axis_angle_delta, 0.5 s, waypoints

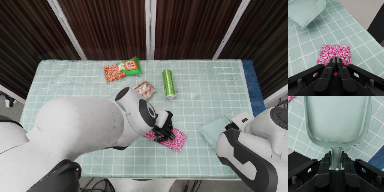R 369 -365 92, -7 -3 -100, 59 -80 -1, 22. L 401 -106 37, -22 -61 -76, -94 35 0, 1. Camera 205 -50 869, 41 10 -90, 13 -99 -5

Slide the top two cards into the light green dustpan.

right position: -3.7 1.6 -2.0; rotation: -0.06 -0.01 1.00 32.5; gripper: 0.0
left position: 0.0 -0.1 -0.1; rotation: -0.08 -0.42 0.91 0.1; gripper: 0.0
